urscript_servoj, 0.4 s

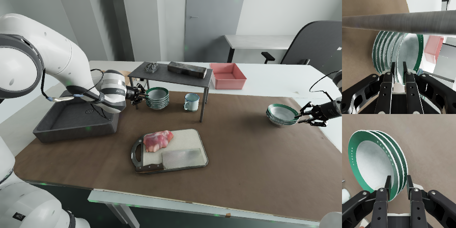R joints -15 13 -13 -121 53 133 -18, 585 -599 76, 41 39 -82, -60 -57 -57, 29. L joints -14 10 0 -123 -104 155 33, 661 258 121, 63 -54 -56, 43 -36 83, 16. Camera -73 3 623, 75 11 -65, 12 -99 -2
servoj([-0.2638, 0.2356, -0.2331, -2.1124, 0.9292, 2.3260, -0.3216]) # right
rq_move(170) # right
servoj([-0.2492, 0.1760, -0.0072, -2.1527, -1.8173, 2.7029, 0.5692]) # left
rq_move(207) # left

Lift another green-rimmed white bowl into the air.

rq_move(168) # right
servoj([-0.2198, 0.0671, -0.0021, -2.2514, -1.7488, 2.6801, 0.5212]) # left
